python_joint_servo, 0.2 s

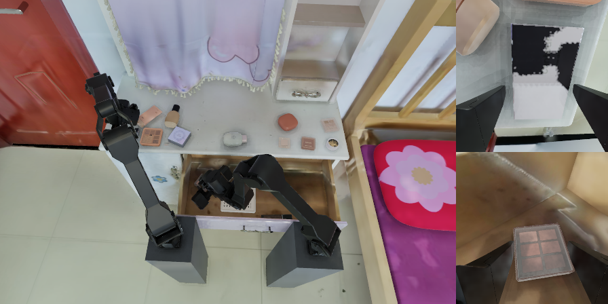R joints 61 143 49 55 9 3, 251 157 -130, 52 59 -62, 78 -62 5, 55. L joints 31 134 111 -68 -6 117, 376 475 22, -6 8 -99, -100 -6 6, 75. Camera -193 48 876, 51 2 -86, 4 -100 1
right.servo_j([1.056, 2.494, 0.861, 0.958, 0.153, 0.060])
right.gripper.move(0.055)
left.servo_j([0.537, 2.330, 1.930, -1.184, -0.102, 2.046])
left.gripper.move(0.075)

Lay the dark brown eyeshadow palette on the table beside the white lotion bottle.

right.servo_j([1.057, 2.416, 0.836, 0.905, 0.151, 0.058])
right.gripper.move(0.015)
